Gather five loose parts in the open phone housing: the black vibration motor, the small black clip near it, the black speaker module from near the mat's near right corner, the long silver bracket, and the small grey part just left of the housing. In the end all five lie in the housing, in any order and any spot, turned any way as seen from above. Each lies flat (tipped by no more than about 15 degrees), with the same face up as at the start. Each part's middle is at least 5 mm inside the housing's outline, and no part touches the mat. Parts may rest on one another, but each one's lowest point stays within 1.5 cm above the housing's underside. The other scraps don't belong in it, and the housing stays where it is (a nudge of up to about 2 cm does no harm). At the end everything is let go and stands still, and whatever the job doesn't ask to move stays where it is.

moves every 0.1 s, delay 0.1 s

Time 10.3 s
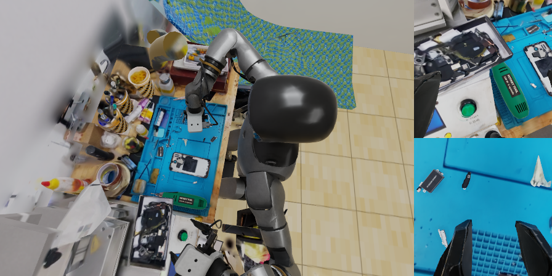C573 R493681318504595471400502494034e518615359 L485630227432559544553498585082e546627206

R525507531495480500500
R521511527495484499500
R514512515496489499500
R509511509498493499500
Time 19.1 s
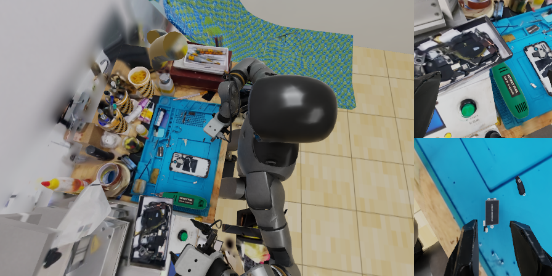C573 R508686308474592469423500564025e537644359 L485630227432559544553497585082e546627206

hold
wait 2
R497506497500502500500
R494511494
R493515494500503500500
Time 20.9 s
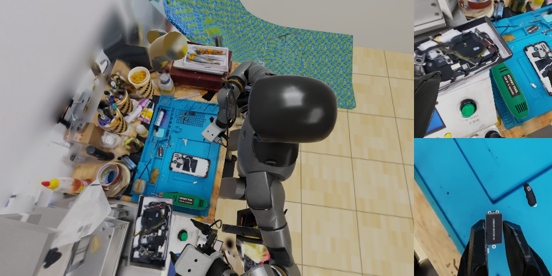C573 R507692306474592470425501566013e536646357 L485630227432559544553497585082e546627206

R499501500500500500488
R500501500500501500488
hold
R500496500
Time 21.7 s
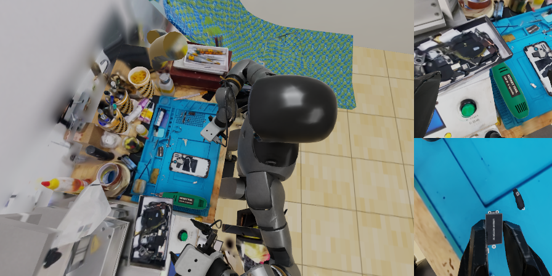C573 R505690306472592471425498567013e534644357 L485630227432559544553497585082e546627206

R490489458499491497490
R487496452500491497490
R486503453501493497490
R486509460501493498490
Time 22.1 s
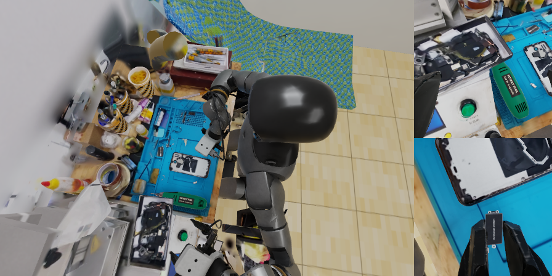C573 R500684289476591465417500556013e517645346 L485630227432559544553497585082e546627206

R486512467501493499490e480498469
R488514483502494501490e490498483
R492514491501496501490
R495511496
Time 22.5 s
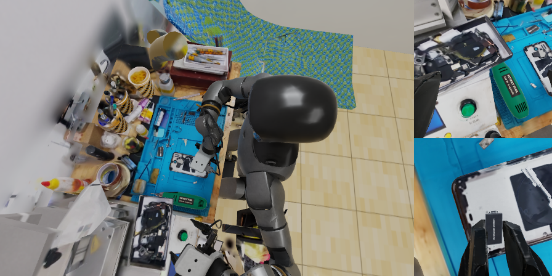C573 R497689279481592465413501549012e510646336 L485630227432559544553497585082e546627206

R496507497
R498502497
R498500497
R499499498
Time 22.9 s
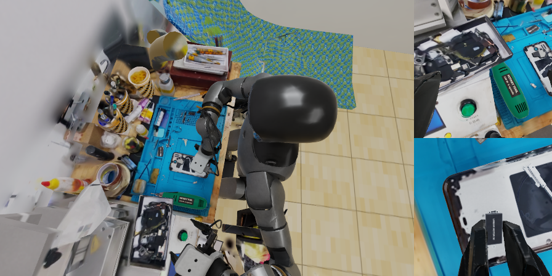C573 R496692279481592465413501548012e511646336 L485630227432559544553497585082e546627206

R499499498
R499498498
R499498498
R499499499
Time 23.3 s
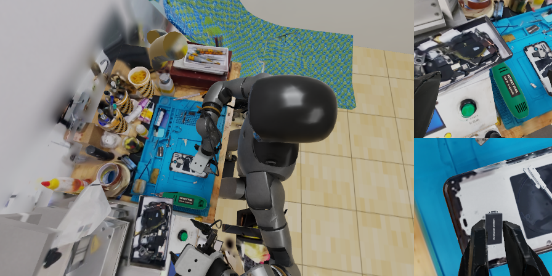C573 R496692279481592465412501548012e511647336 L485630227432559544553497585082e546627206

R499499499
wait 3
R499499499500500501514
R499499499500500501513
R499494500500500501510
R500490500
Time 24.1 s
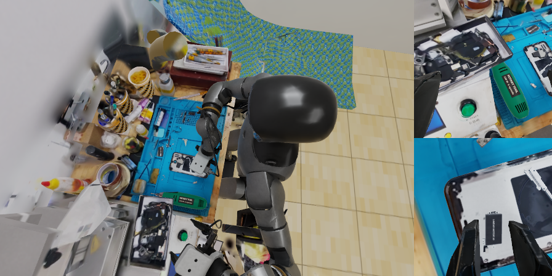C573 R495692279480592465412500548024e511646336 L485630227432559544553497585082e546627206

R503482508499498499500
R504478516499497499500
R507479533499495499500
R509482545500495499500
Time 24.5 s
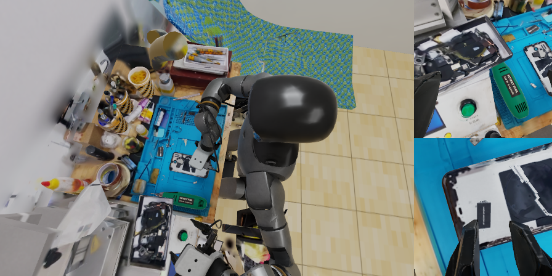C573 R495686283480591464412499547024e511643340 L485630227432559544553497585082e546627206

R508490553500495499500e525477550
R508495550499494500500e532474547
R505502541499495501500
R504505529498494501500
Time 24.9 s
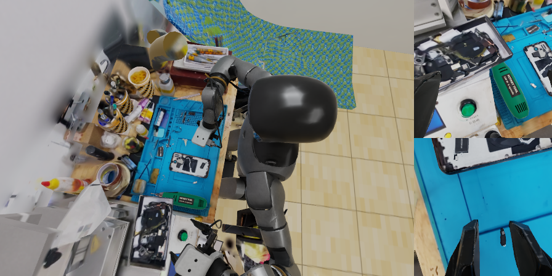C573 R499683302485592465410501543024e519636355 L485630227432559544553497585082e546627206

R501508516499496502500
R500511509500497501500
R501508501
R500505503
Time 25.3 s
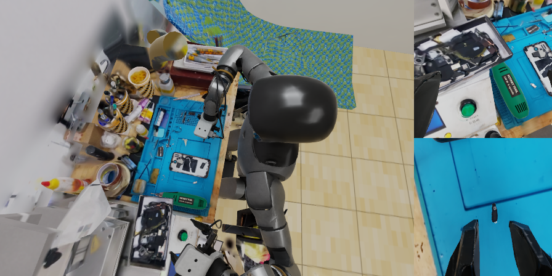C573 R499686308485592463408501539024e525632361 L485630227432559544553497585082e546627206

R501502503
R501502503
R501502503
R501502503
R501501502
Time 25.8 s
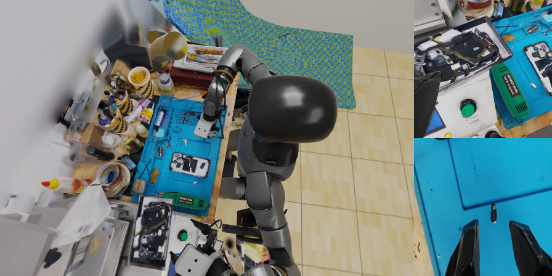C573 R499686308485592463408501538024e525632361 L485630227432559544553497585082e546627206

hold
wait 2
R498506496
R496512493
R495515492
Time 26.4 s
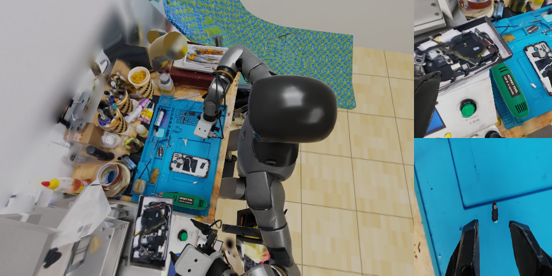C573 R499687308486592463408502539024e525633360 L485630227432559544553497585082e546627206

R495515495
R497511496
R498508498
R499504499
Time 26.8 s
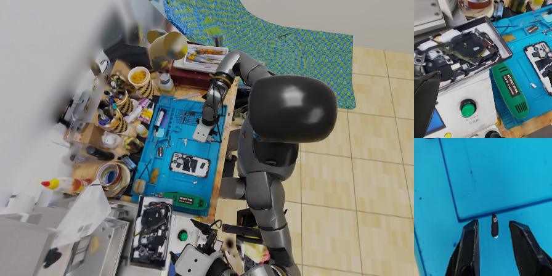C573 R498692306486592464408502539024e524636358 L485630227432559544553497585082e546627206

R499502498
R499502498
R499502498
R499501498
R499501498
R499501498
R499501498
R499501498499500501476
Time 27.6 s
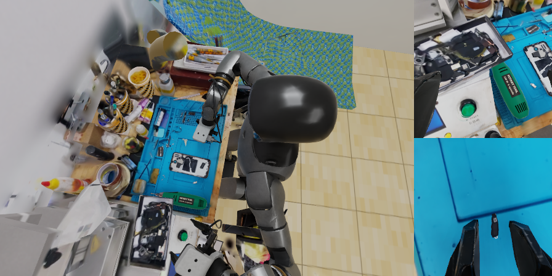C573 R498692306486592464408502539024e524636358 L485630227432559544553497585082e546627206

R499502498499500501476
R501502498500500500488
R500501499501500500495
R500501499500500500495
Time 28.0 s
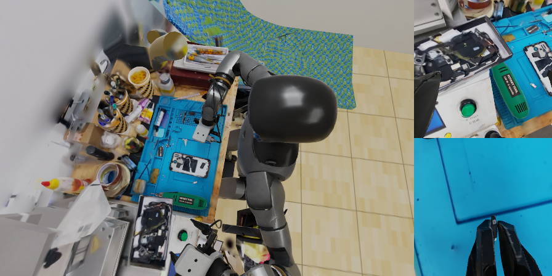C573 R498692306486592463408501539005e524636358 L485630227432559544553497585082e546627206

R500501499500500500495
R500496499
R500492499
R497485489500502500495
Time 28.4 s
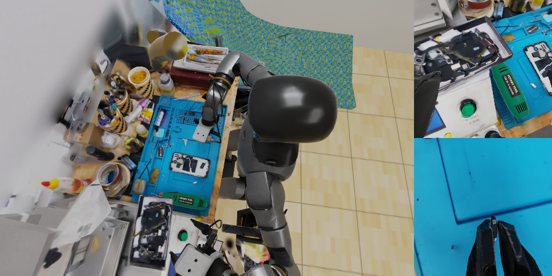C573 R498692306486592463408501539005e523636358 L485630227432559544553497585082e546627206

R493479480499503501495
R489482463499504500495
R485488453500505500495
R485497452500505500495
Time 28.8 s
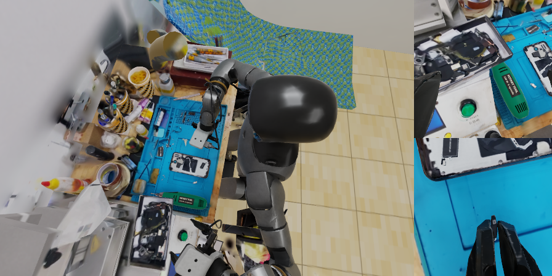C573 R495687296483591462409500542005e518640351 L485630227432559544553497585082e546627206

R486504466502506499495
R489510480501505500495e488500482
R493513489500504500495e493496494
R498513496
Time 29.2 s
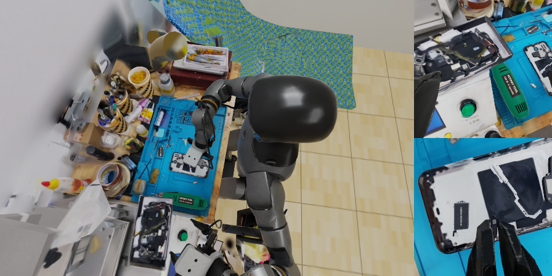C573 R490689284481591464412500547005e511646338 L485630227432559544553497585082e546627206

R500508495
R499503497
R499500498
R499499498
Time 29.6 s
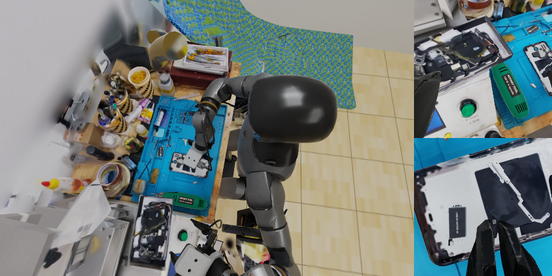C573 R490692283481591464412501548005e511645338 L485630227432559544553497585082e546627206

R500499498
hold
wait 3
R500499499500499500517
R500499499500499500517
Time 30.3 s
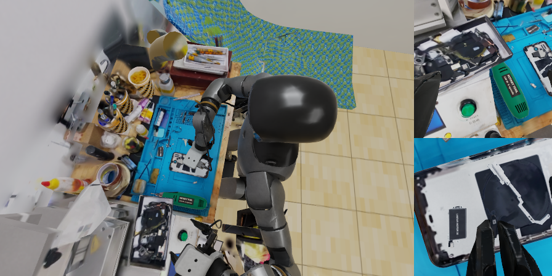C573 R490692283481591464412501548005e511645338 L485630227432559544553497585082e546627206

R500496500500499501513
R499493500
R499486496500490501500
R499481492500480500500
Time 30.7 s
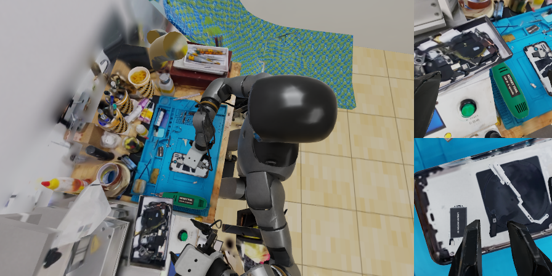C573 R490690283481591464411500546021e510644338 L485630227432559544553497585082e546627206

R499482481500473500500
R499487473500471499500
R498495467500470499500
R497500466500470499500
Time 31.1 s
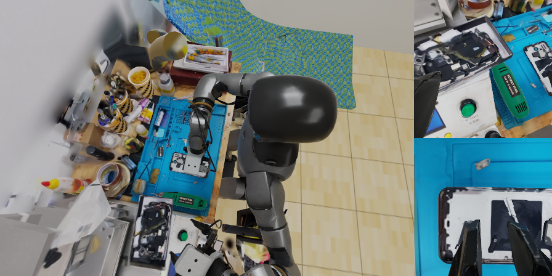C573 R490684277492591460402500520021e503635335 L485630227432559544553497585082e546627206

R495505474500473500500
R493508480500475501500
R494508488500482501500
R495508493500488501500
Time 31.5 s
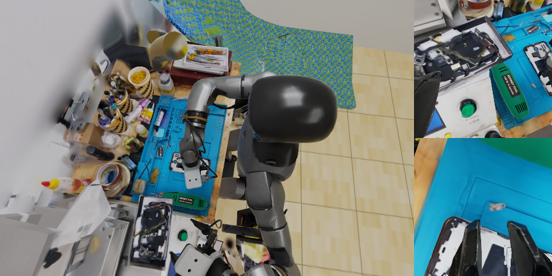C573 R490685266508591460401502485021e498628325 L485630227432559544553497585082e546627206

R495504499500495501500
R496500499
R496498500
R495498500
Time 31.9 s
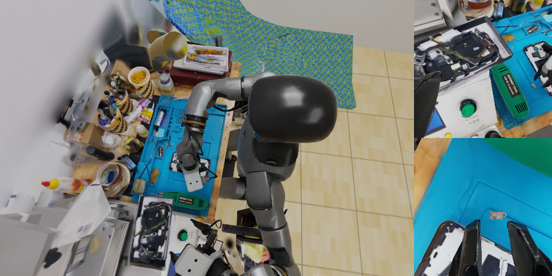C573 R490687265512591461404502474021e498628322 L485630227432559544553497585082e546627206

R496498499
R495498499
R496498500
R498498499
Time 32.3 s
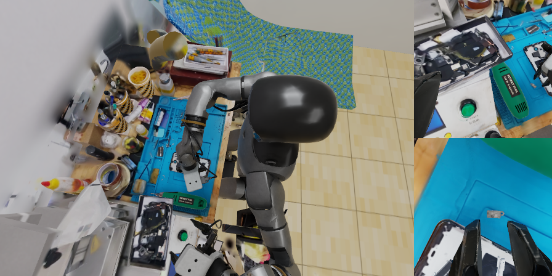C573 R489687265512591461403501474021e498627322 L485630227432559544553497585082e546627206

hold
hold
hold
hold
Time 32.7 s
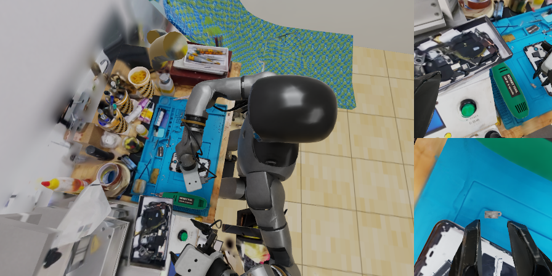C573 R489687265511591461403501474021e498627322 L485630227432559544553497585082e546627206

hold
R500506497500502500513
R501512493500503500513
R501515492500504500507
R501516494
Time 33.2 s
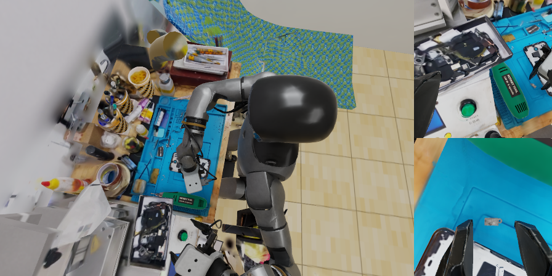C573 R489689263511591460403501476033e498629320 L485630227432559544553497585082e546627206

R500513499
R500511500
R501507501
R501505501
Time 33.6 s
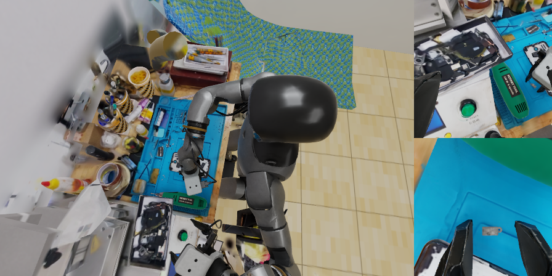C573 R489692262509591460403500478033e499631319 L485630227432559544553497585082e546627206

R502503500
R502503500
R502503500
R502503501
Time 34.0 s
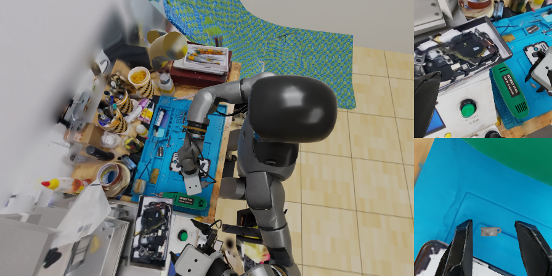C573 R489692262509591460403500478033e499631319 L485630227432559544553497585082e546627206

R502502501
R502502500
R502502500500500499466
R502502501500500499466
R501502501501501499480
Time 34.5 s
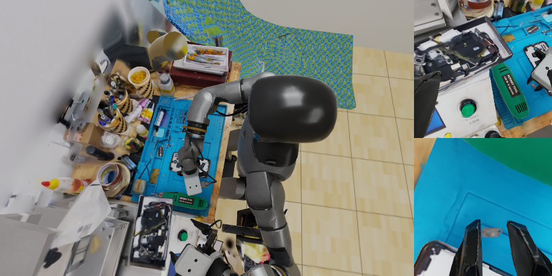C573 R489692261510591460403500477020e499631319 L485630227432559544553497585082e546627206

R498502501
R497502501
R497501501
R497497501
R497493501
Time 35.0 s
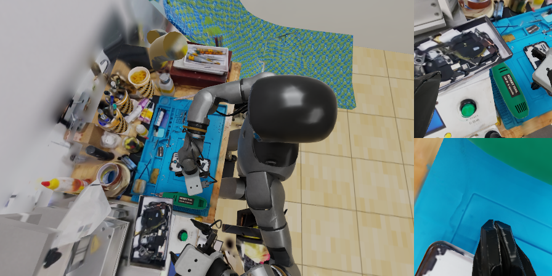C573 R490692262512591460403502476000e499631319 L485630227432559544553497585082e546627206

R500486508500509501500
R504479516500516500500
R510484525499522500500
R516492528499522499500
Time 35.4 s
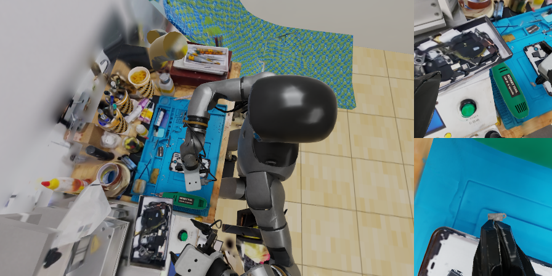C573 R490689266504591460401500490000e499631323 L485630227432559544553497585082e546627206

R513501519499518499500
R506506510500514500500
R501506502500507501500
R500504499
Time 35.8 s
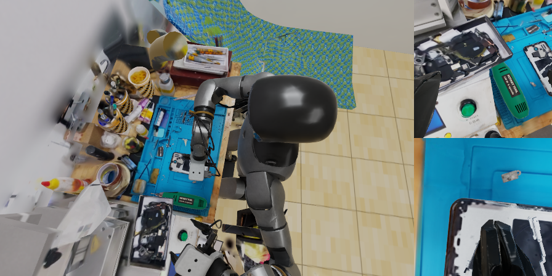C573 R493690273496592460401501511000e503637331 L485630227432559544553497585082e546627206

R500500498
Re502504500
hold
hold
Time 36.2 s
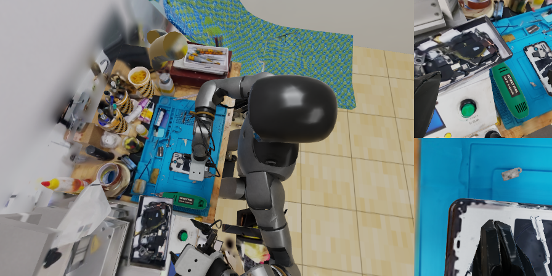C573 R493692273495592460401500514000e504639331 L485630227432559544553497585082e546627206

hold
hold
R500494499499500500528
R500490499499500500528
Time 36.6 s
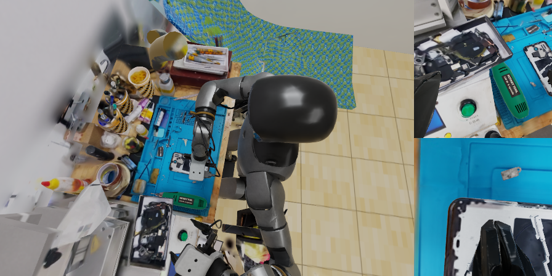C573 R493692273495592460401500513004e503638331 L485630227432559544553497585082e546627206

R497482493503492499520
R493476488508484499500
R488484483511481499500
R487497481512481499500
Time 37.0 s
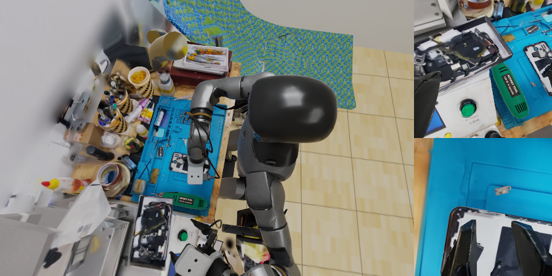C573 R491684269499593464400499500028e500632326 L485630227432559544553497585082e546627206

R488507487509487500500
R489511494506492500500
R493509501503498500500
R494504501
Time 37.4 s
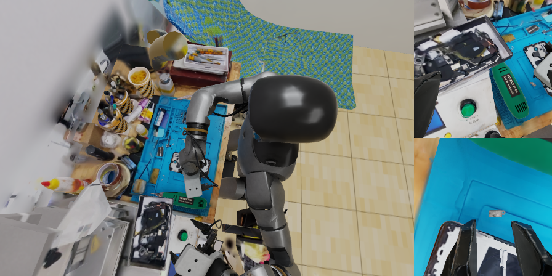C573 R489685264506596473401501484028e498625315 L485630227432559544553497585082e546627206

R496501501
R497500501
R497500501
R497499501
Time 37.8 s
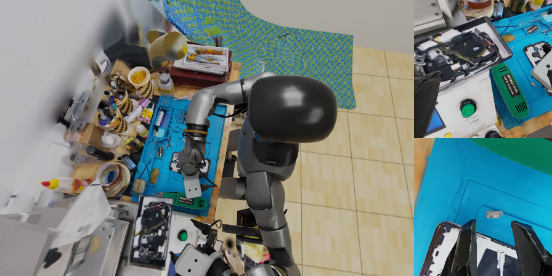C573 R489686264505596474401501483028e498625314 L485630227432559544553497585082e546627206

R497499501
R498499501
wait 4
R500506498
R500512496
R500516496
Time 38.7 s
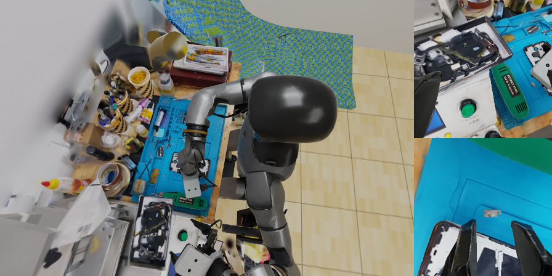C573 R488687264505597475401501484028e498626314 L485630227432559544553497585082e546627206

R500516496500501500500
R501513498
R501510499
R501506499
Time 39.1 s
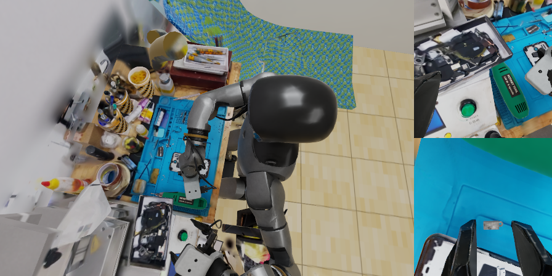C573 R488692263505597475401501485028e499628312 L485630227432559544553497585082e546627206

R501504499
R502502499
R502502499
R502502499
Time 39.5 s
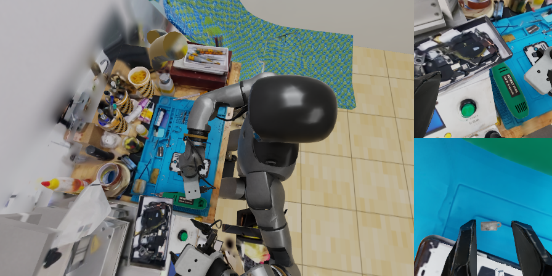C573 R488692263504597475401500485028e499629312 L485630227432559544553497585082e546627206

R503502499
R503502499
R502502499
R502502500500500500472
R502502500500500500472
R501502500500500500484
R502501500500500499485
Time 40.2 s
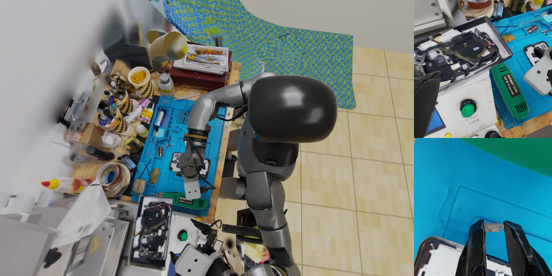C573 R488693263504597474401500484015e499629312 L485630227432559544553497585082e546627206

R502501500500500499485
R502501500500500499485
R502501500
R502501500
R502501500
R502501500
R502501500
R502501500
R502501500
R502501500
R502497500
R502492500
R506485507498506499490
R508480514496513499490
R516486521495517499490
